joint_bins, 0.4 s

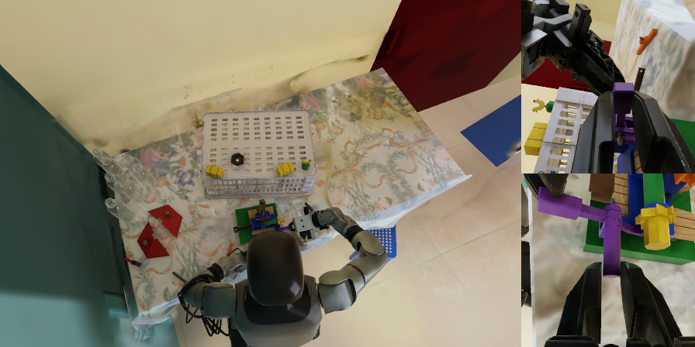R joints -50 -55 62 19 19 -21 48, 251 -91 74, 2 71 -70, 97 16 19, 11. L joints -26 36 -60 14 58 -21 31, 200 -46 81, 40 -92 -4, -21 -4 -98, 13. Camera -43 47 1163, 43 -3 -90, -6 -100 0

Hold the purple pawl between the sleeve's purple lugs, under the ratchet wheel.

128 129 128 129 128 127 128 0 127 128 128 129 127 128 128 88
